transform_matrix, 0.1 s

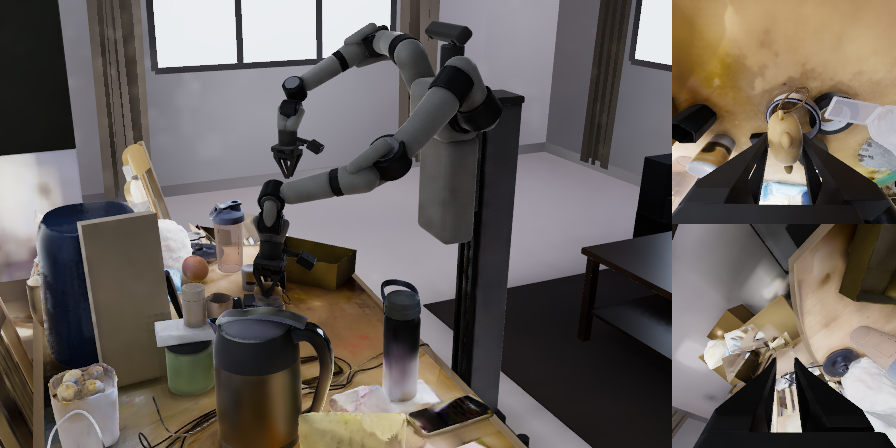R 306 -384 212, 0 1 -100, 66 75 1, 21. L 494 63 60, 8 -5 -100, 45 89 -1, 39. Camera 913 1703 845, -32 -88 -34, -94 34 0
right matrix: -0.752 0.659 0.004 0.306 0.659 0.752 0.010 -0.384 0.004 0.010 -1.000 0.212; gripper: 0.021
left matrix: -0.891 0.447 0.082 0.494 0.444 0.895 -0.053 0.063 -0.097 -0.010 -0.995 0.060; gripper: 0.039

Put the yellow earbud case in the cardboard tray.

right matrix: -0.752 0.659 0.002 0.305 0.659 0.752 0.010 -0.384 0.005 0.009 -1.000 0.212
left matrix: -0.891 0.447 0.077 0.485 0.446 0.894 -0.030 0.064 -0.082 0.007 -0.997 0.092; gripper: 0.000
